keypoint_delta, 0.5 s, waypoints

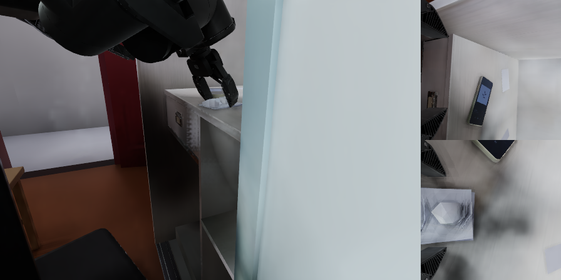R 38 130 657, 38 87 31, 63 0 -78, 97. L -259 4 840, 80 44 40, 45 0 -89, 96. Camera 483, 0 34 94, 100 0 0

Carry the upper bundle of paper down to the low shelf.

R500503501503501495497500502 L500500500498500504502500496
